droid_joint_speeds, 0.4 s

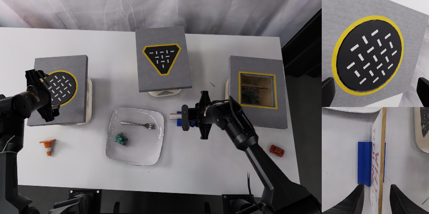R joints 17 98 -73 7 55 -71, 334 -120 137, 21 19 -96, 98 2 21, 32. L joints 13 85 -71 -4 48 -89, 375 394 228, 52 14 -84, 81 24 54, 99. Camera 148 3 859, 29 2 -96, 4 -100 -1

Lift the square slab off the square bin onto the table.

[-0.01, -0.35, 0.24, -0.18, -0.18, 0.25, 0.58, 0.00, 0.00, 0.00, 0.00, 0.00, 0.00, 0.00]
